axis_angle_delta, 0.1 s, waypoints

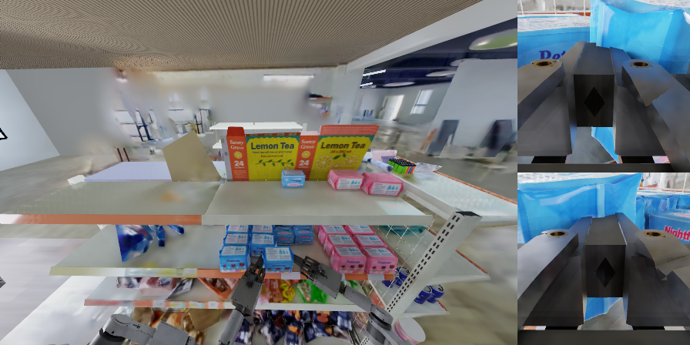R 558 -160 75, 60 80 0, 80 -60 0, 0. L 549 -1 76, 92 -38 -3, -38 -92 0, 0. Base. Camera 96 -1 769, 90 2 -44, 1 -100 -1

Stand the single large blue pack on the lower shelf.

right position: 0.6 0.0 -0.1; rotation: 0.14 -0.93 0.33 0.7
left position: 0.4 -0.2 -0.1; rotation: -0.34 -0.85 -0.40 1.2
base: 0.0 0.0 0.0
